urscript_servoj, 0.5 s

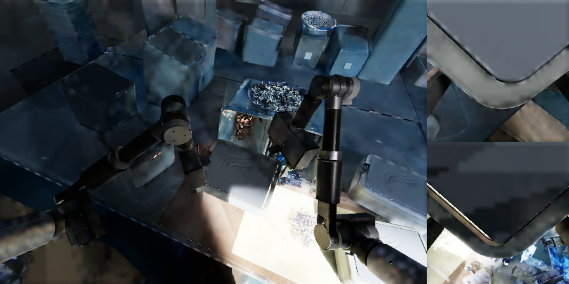R joints 138 -100 -89 -88 -2 137 -103, 539 -212 192, -3 10 -99, 95 31 1, 73. L joints -127 -99 151 -103 -34 120 -7, 484 55 187, 3 -9 -100, -95 -32 0, 69. Torso joints 551. Base. Head 0 48. Camera 146 0 741, 67 0 -75, 0 -100 1
servoj([2.4028, -1.7412, -1.5503, -1.5398, -0.0415, 2.3914, -1.8057]) # right
rq_move(29) # right
servoj([-2.2239, -1.7286, 2.6291, -1.7998, -0.5919, 2.0921, -0.1211]) # left
rq_move(41) # left
set_torso([0.551])
set_base([0.000, 0.000, 0.0000])
set_head([-0.0004, 0.8359])

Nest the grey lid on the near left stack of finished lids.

rq_move(32) # right
set_base([0.009, 0.017, 0.0511])
